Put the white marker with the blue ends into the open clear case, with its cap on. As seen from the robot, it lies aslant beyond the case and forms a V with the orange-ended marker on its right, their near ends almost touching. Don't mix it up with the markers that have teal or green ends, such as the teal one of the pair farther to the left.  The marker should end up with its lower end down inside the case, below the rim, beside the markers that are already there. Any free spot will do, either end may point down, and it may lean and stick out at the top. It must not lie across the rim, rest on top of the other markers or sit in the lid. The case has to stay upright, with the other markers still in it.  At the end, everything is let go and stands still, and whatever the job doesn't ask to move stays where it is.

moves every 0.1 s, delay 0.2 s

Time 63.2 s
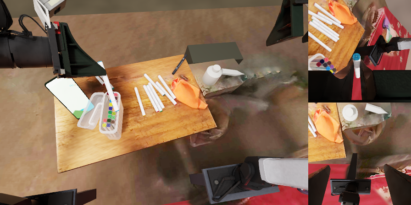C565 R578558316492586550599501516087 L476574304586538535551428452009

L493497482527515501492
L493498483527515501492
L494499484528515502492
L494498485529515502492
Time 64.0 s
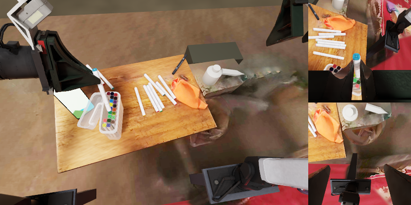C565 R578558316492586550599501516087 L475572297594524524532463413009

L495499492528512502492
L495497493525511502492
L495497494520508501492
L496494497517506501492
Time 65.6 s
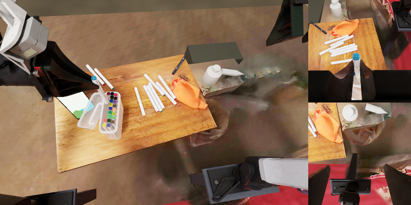C565 R578558316492586550599501516087 L474574294596523514514500401009

L497492499504500498492
L496493498503500499492
L496494497
L496493498503500499492
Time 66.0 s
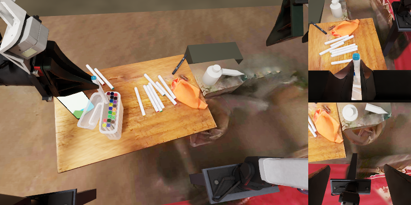C565 R578558316492586550599501516087 L474574294596523514514500401009

L497492499504500498492
L497492499504500498492
L496493498503500499492
L496494497
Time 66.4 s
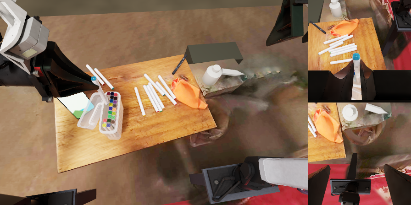C565 R578558316492586550599501516087 L474574294596523514514500401009

L496493498503500499492
L497492499504500498492
L497492499504500498492
L496493498503500499492
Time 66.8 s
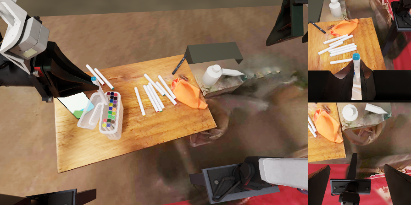C565 R578558316492586550599501516087 L474574294596523513514499401009

L496494497
L496493498503500499492
L497492499504500498492
L497492499504500498492
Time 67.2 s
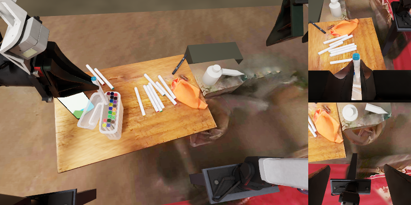C565 R578558316492586550599501516087 L474574294596523513514499401009

L496493498503500499492
L496494497
L496493498
L497492499504500498492
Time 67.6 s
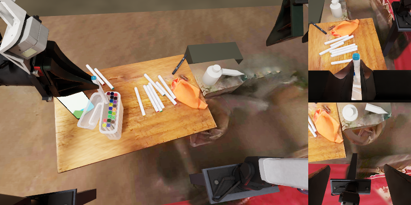C565 R578558316492586550599501516087 L474574294596523514514499401009

L497492499504500498492
L496493498503500499492
L496494497
L496494498
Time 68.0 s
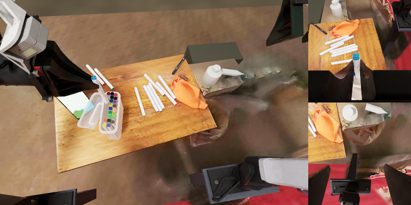C565 R578558316492586550599501516087 L474573294596523514514500401009

L497492499504500498492
L497492499504500498492
L496493499503500499492
L496494497
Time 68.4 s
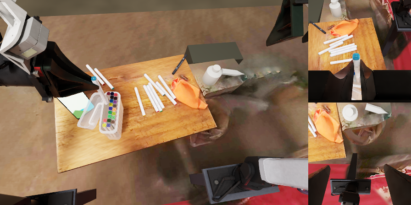C565 R578558316492586550599501516087 L474574294596523514514500401009

L496493498503500499492
L497492499504500498492
L497492499504500498492
L496493499503500499492
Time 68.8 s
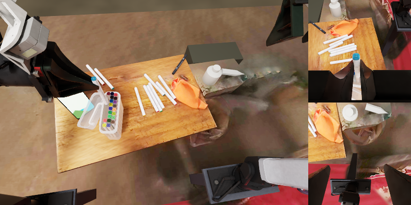C565 R578558316492586550599501516087 L474574294596523513514499401009

L496494497
L496493498
L496492499504500499492
L497492499504500498492
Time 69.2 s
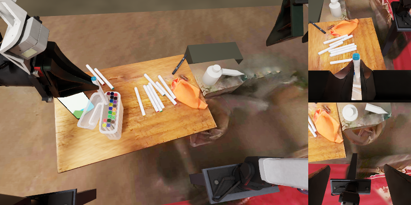C565 R578558316492586550599501516087 L474574294596523513514499401009

L494493501504499499492
L492494503503498499492
L490495504502498499492
L491495504502498499492
L493496504
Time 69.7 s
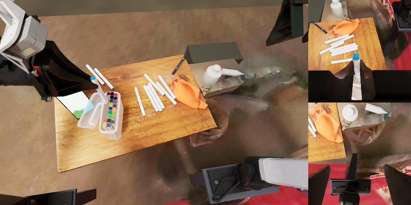C565 R578558316492586550599501516087 L474574295596523514515499401009

L495497503502499499492
L496499503501500499492
L496501504500500499492
L496500503
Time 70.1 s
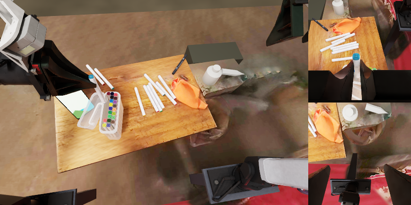C565 R578558316492586550599501516087 L473575296596523516517498401009

L496499503501500499492
L497499503
L497499503501500499492
L497499503
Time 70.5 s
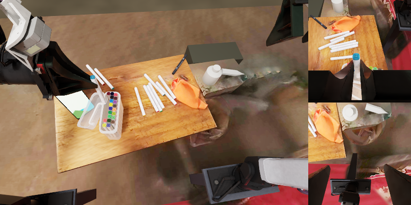C565 R578558316492586550599501516087 L472577297596524515517494402009

L497500503501500499492
L496499503
L496500503500500499492
L497501503
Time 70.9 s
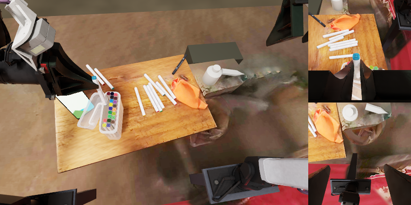C565 R578558316492586550599501516087 L473579298596525514517492402009

L497499503501500499492
L496500503501500499492
L497501503500500499492
L497500503
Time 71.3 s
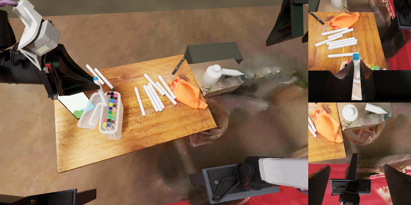C565 R578558316492586550599501516087 L473581298596526514517489402009

L496500503501500499492
L496500503501500499492
L496499503
L497500501501500498492
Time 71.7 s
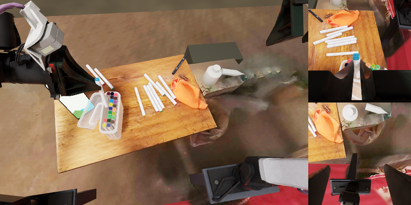C565 R578558316492586550599501516087 L473583299596526513517486402009

L497500499
L497503498
L497504496
L497508494498500499492
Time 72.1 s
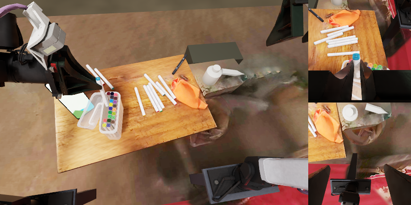C565 R578558316492586550599501516087 L473584300596526513517487402009

L497510493497500499492
L497512492497501499492
L498514493
L498514493
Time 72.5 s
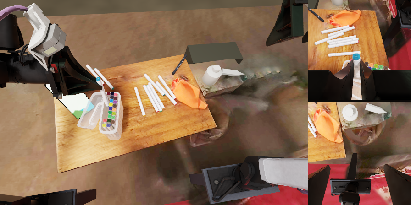C565 R578558316492586550599501516087 L473585300596526513517487402009

L498513493
L498512492
L499512493
L499512492
